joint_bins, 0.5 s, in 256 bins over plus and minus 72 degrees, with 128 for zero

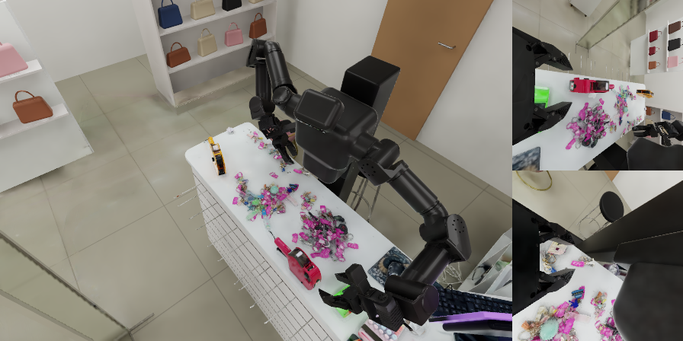R joints 124 -52 -51 -156 28 -13 42, -62 -190 62, -26 50 -82, 88 47 1, 61. L joints -1 68 3 -95 23 0 -92, 361 342 137, -6 -70 -71, -100 8 0, 79. Camera 808 438 1177, -46 -47 -75, -73 69 0

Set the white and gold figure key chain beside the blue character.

126 125 132 127 125 133 127 154 128 128 128 128 128 128 128 198
